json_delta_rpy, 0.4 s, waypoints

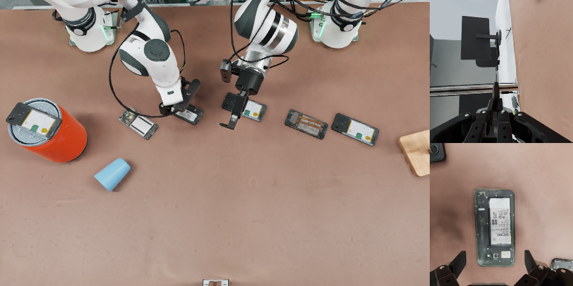R 340 -143 38, -3 0 -100, 88 -48 -2, 89. L 510 63 231, 90 -38 -22, -21 7 -97, 10. Camera 856 27 1047, -33 -2 -94, 0 100 -2

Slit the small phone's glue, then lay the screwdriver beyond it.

{"right": {"position": {"x": 4.2, "y": -75.7, "z": 118.4}, "rotation": {"roll": -0.3, "pitch": -1.2, "yaw": 0.0}}, "left": {"position": {"x": -16.3, "y": -33.9, "z": -14.5}, "rotation": {"roll": -15.8, "pitch": 10.0, "yaw": 13.5}, "grip": 0.00}}
